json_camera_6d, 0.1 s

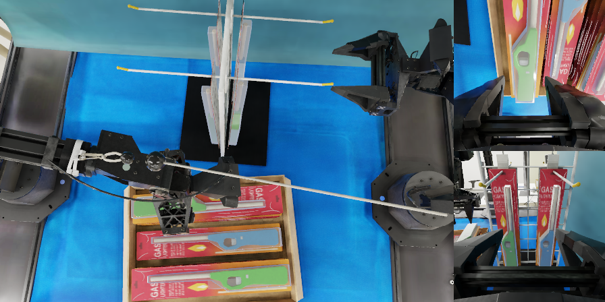R 209 -149 671, -99 -10 2, 11 -96 27, 70. L -98 98 737, -1 30 95, 9 95 -30, 51. Camera 916, 1 -27 -96
{"right": {"position": [0.209, -0.149, 0.671], "rotation": [0.006, -0.268, -0.963, 0.105, -0.958, 0.267], "gripper": 0.070}, "left": {"position": [-0.098, 0.098, 0.737], "rotation": [0.996, -0.086, 0.033, 0.092, 0.950, -0.300], "gripper": 0.051}}

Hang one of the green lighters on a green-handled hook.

{"right": {"position": [0.209, -0.149, 0.671], "rotation": [0.005, -0.269, -0.963, 0.105, -0.958, 0.268], "gripper": 0.070}, "left": {"position": [-0.095, 0.101, 0.741], "rotation": [0.996, -0.090, 0.025, 0.093, 0.958, -0.270], "gripper": 0.050}}
